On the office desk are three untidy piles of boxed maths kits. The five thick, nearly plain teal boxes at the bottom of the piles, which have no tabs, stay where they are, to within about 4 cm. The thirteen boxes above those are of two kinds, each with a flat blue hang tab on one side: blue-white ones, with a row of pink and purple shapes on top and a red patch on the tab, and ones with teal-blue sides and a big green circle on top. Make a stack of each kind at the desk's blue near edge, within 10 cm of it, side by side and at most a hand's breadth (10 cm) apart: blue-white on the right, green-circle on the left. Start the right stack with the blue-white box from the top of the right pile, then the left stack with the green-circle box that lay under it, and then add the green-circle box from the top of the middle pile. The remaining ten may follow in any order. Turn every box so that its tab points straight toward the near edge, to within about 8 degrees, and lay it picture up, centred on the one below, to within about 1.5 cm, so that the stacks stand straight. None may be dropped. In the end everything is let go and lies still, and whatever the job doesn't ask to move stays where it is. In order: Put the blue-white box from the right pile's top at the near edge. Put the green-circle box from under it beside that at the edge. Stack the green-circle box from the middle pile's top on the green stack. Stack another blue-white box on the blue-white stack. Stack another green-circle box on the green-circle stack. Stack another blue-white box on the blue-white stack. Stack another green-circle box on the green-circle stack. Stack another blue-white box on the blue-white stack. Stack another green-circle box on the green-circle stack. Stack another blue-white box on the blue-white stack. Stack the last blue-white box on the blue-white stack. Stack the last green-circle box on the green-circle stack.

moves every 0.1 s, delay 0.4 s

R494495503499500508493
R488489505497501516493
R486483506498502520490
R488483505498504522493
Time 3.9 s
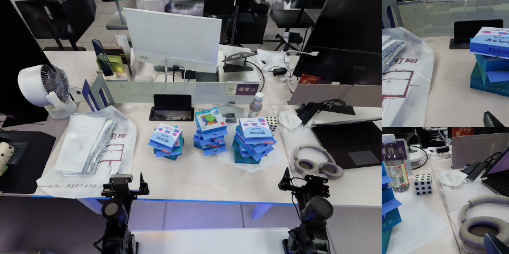C551 R601675338515511598598508484088 L434678339493514599599512505088

R489487505497504522489
R489487505497503522492
R489488505497503522489
R489489504497503522492
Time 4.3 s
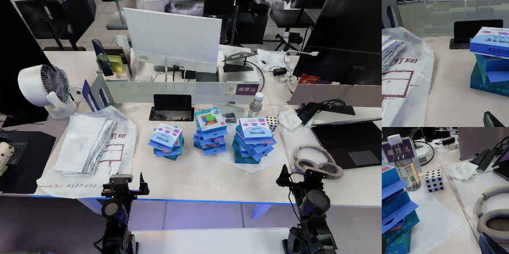C551 R596672340511517598596522485079 L434678339493514599599512505088

R490490504497503522489
R491491504496502522493
R490491504496501522490
R488492504497501523492
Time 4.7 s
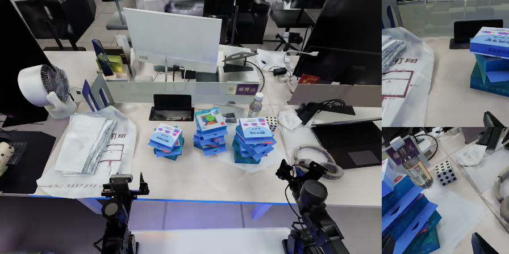C551 R591667342507527596585549480064 L434678339493514599599512505088

R488493504497501523489
R489492504497501522492
R488491504497501522489
R488490504496501522493
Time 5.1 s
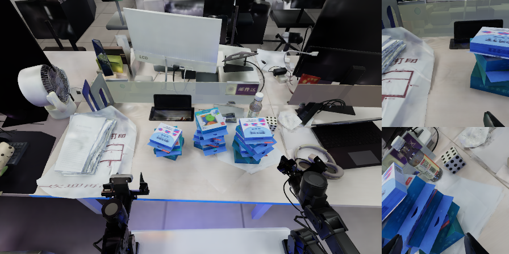C551 R588665344502534594568569474051 L434678339493514599599512505088

R486490505496501522490
R485489505497501522492
R482488506497501522489
R480486507497501522492
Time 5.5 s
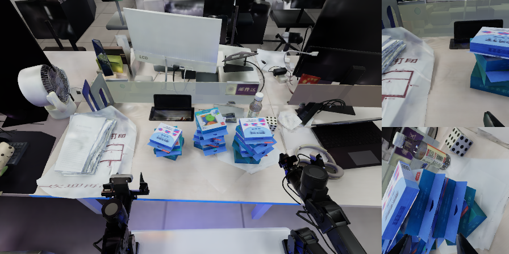C551 R585663346494538592547583469038 L434678339493514599599512505088

R477484508497501523489
R477483509497501523493
R485487506498501515500
R494492503500501507500
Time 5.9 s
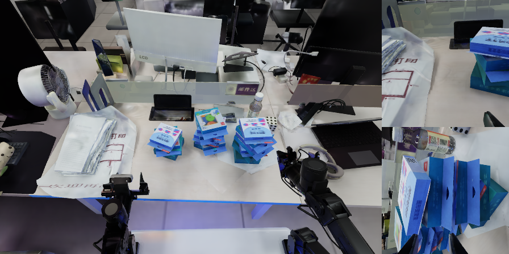C551 R579660348485540590522590463025 L434678339493514599599512505088

R499494500
R500495500
R501496501
R501496501
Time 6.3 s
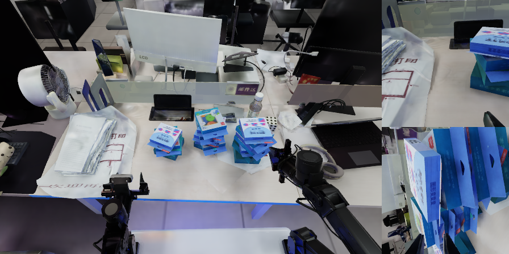C551 R572658350477541588502591458017 L434678339493514599599512505088

R500496500
R500497500
hold
hold
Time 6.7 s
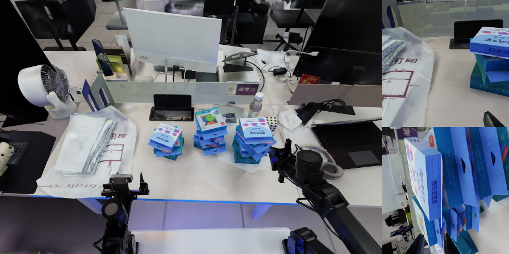C551 R572657350476541588501591458017 L434678339493514599599512505088

hold
R498504508
R497509515
R496512519
R495514518
R495513518
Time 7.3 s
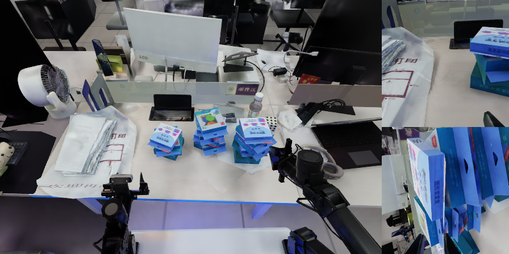C551 R572656351476540589500591459017 L434678339493514599599512505088

R495512519
R495511520
R496510520
R497507518501500500494
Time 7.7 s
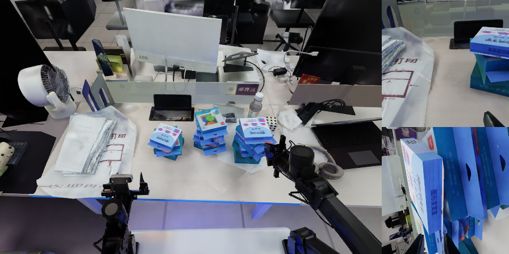C551 R570661357477540588500591459017 L434678339493514599599512505088

R497504516501499500494
R498499510502499500485
R498497504501499500488
R498497501
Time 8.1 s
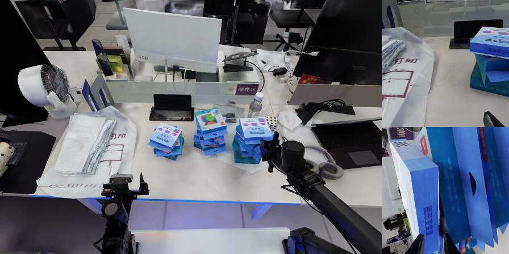C551 R569666365477541588501591458016 L434678339493514599599512505088

R499498500
R499490498
R499480497
R499464498505499500499
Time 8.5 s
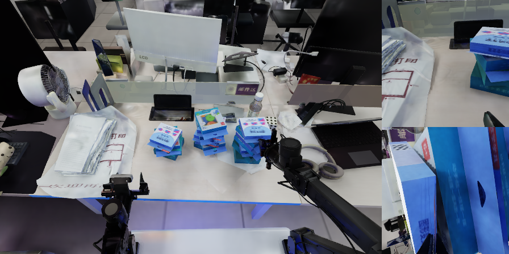C551 R568666368477540589500591459002 L434678339493514599599512505088

R499455499509499500499
R499450491512503500499
R499450483513508500499
R502470487508507500499
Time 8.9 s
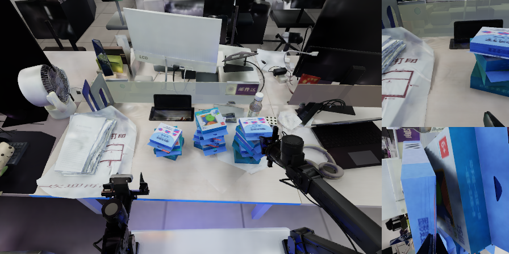C551 R568662368477540589500591459002 L434678339493514599599512505088

R504490496503504500499
R503502500
hold
hold
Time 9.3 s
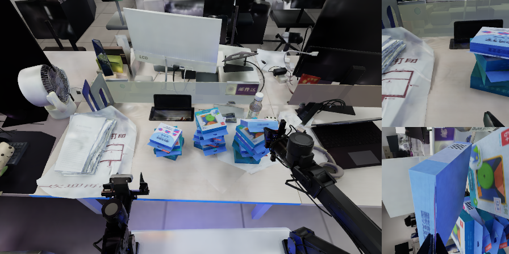C551 R567644365479526594499596473002 L434678339493514599599512505088

hold
hold
hold
hold
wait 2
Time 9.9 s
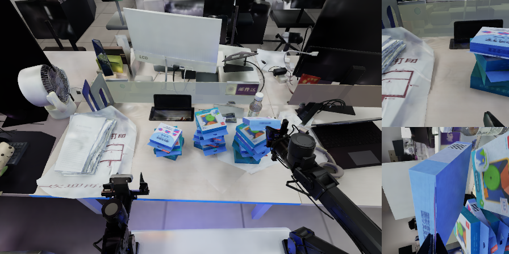C551 R568641364482523596498597476002 L434678339493514599599512505088

R497502486
R494505471
R496504476
R497506476499502500499
R495509470
R494510465498502500499
R499508477498502500499
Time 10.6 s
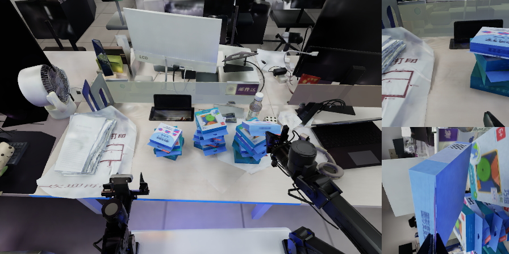C551 R567641358481523596498597476002 L434678339493514599599512505088

R498512479498503499499
R493517474
R492521469
R498514480499503500499
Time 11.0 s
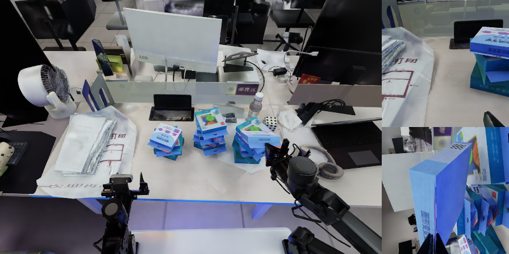C551 R564644346481523595497597476002 L434678339493514599599512505088

R498518485499504500499
R493524483499503500499
R490531480498503499499
R496521487499504499499
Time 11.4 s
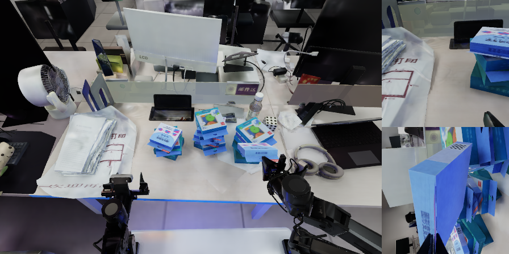C551 R561649336480524595498597475002 L434678339493514599599512505088

R497523493500504499499
R495528495501503500499
R492535494
R495521497
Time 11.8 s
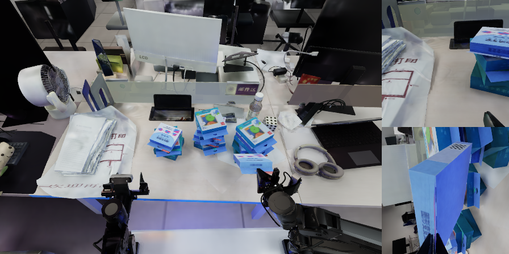C551 R556658329481527595498596473002 L434678339493514599599512505088

R498520504501503501499
R499526509501503500499
R497534510
R495522507500500500499
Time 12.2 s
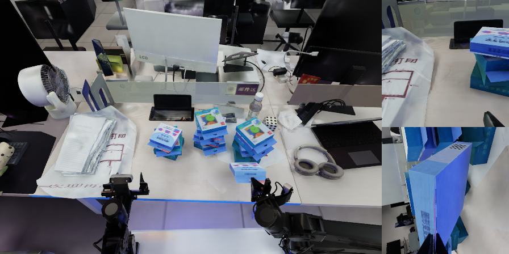C551 R553670326482528594498596471002 L434678339493514599599512505088

R495522503495500501499
R496530500491500501499
R498535498489499500499
R499530493485500501499
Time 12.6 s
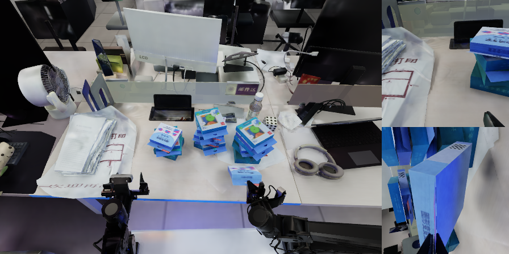C551 R553680328485528595498596472002 L434678339493514599599512505088

R499527489482500501499
R500528488479500500499
R501527488478500500499
R501524490480500500499
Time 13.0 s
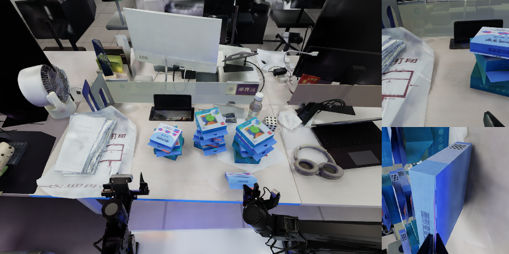C551 R551692328484539591498592460002 L434678339493514599599512505088

R501521492483500499499
R501517493486500499499
R502511495491500499499
R502510496495499499499
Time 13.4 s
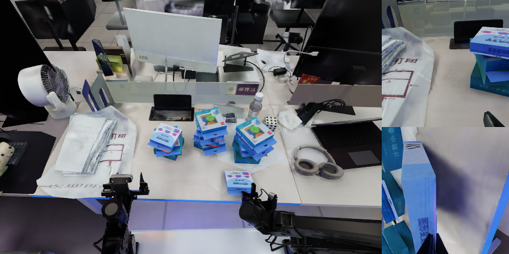C551 R551701325484560578496579439002 L434678339493514599599512505088

R502509498497499499499
R501510498
R501510498
R501509497499500498499
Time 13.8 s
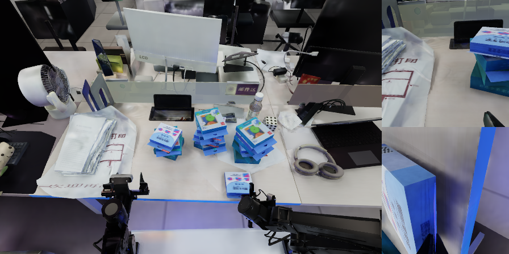C551 R551706323484571569496569428002 L434678339493514599599512505088

R502508498
R502505499
R502503499
R502502499
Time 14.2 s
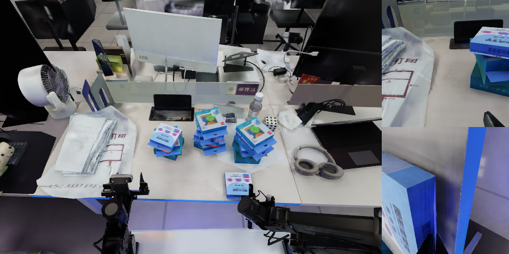C551 R551710323483572567496568426002 L434678339493514599599512505088

R503501499
R503501499
R503502499
R503502499
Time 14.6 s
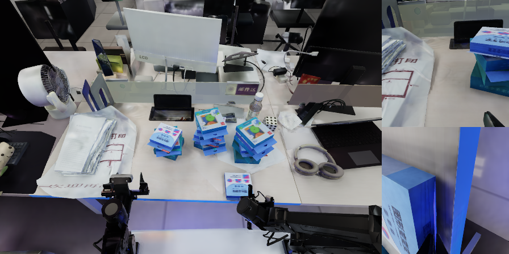C551 R550711323484573567496567426002 L434678339493514599599512505088

R503501499
R502501499
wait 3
R501500500500500500514
R500499500500500500508
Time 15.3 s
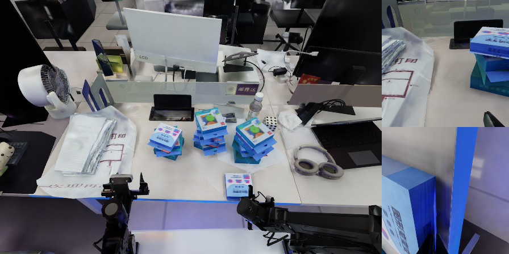C551 R551711322484573567497567426002 L434678339493514599599512505088

R500498499500500500505
R500498499
R501488490499500501505
R502479482499500501505
R509466491501498500500
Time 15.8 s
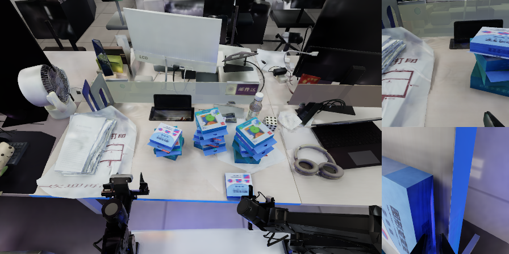C551 R551711322485573567497567426010 L434678339493514599599512505088

R516458504503496500500
R519464515505491500500
R520477519504487500500
R518484521505484500500
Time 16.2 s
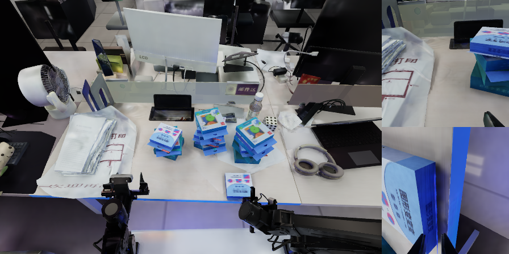C551 R552705319482573567496567426014 L434678339493514599599512505088

R507490513504486500500
R504488514506484501500
R510485520507483502500
R509483520508483502500
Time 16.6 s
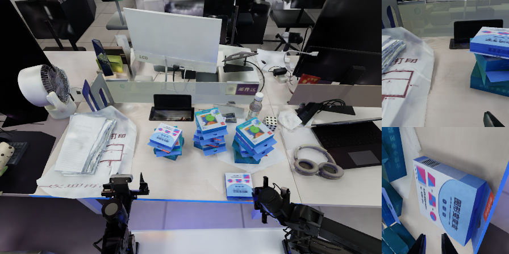C551 R561692326477568570498572430014 L434678339493514599599512505088

R507481520510480503500
R509477524512479504500
R504480518510483503500
R504478518511483503500
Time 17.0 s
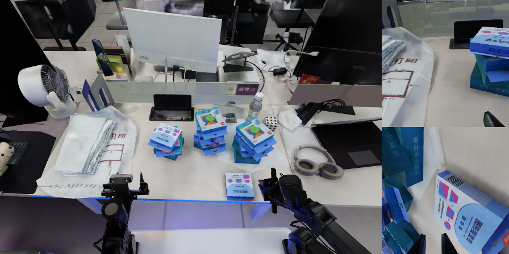C551 R567689333468564570506575434014 L434678339493514599599512505088

R511478522511483504500
R512477524511483503500
R511476523511484503500
R512477522510487503500
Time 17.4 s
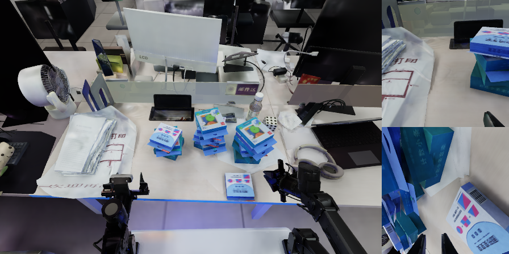C551 R573685341455558568514580441014 L434678339493514599599512505088

R511480519508489503500
R507482515507490502500
R505485511506492502500
R503486509505493503500
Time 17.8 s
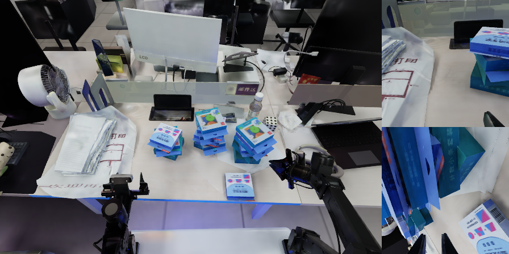C551 R578680350444552565519584449014 L434678339493514599599512505088

R502487507504494503500
R501488506504495503500
R500489505504496502500
R500489505504496502500
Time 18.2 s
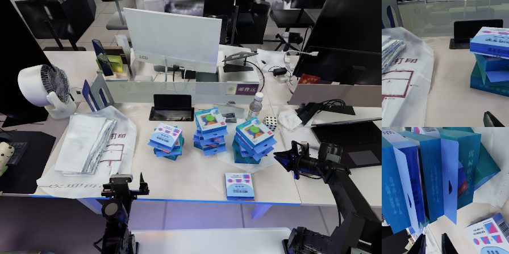C551 R584676357438548562522587455014 L434678339493514599599512505088

R501489505504496503500
R501489505504496503500
R499490503504496503500
R497490501504496503500
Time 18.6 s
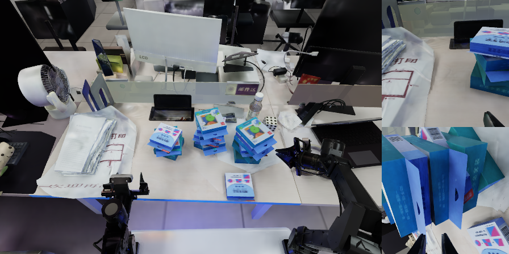C551 R586675360436547561523587457014 L434678339493514599599512505088

R496492500504497503500
R496492500504497502500
R496492500503497502500
R496492500503497502500
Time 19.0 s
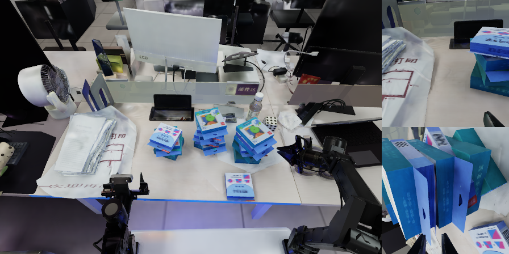C551 R587674362435546560523588458014 L434678339493514599599512505088

R497494500503498502500
R499496500
R500498500
hold
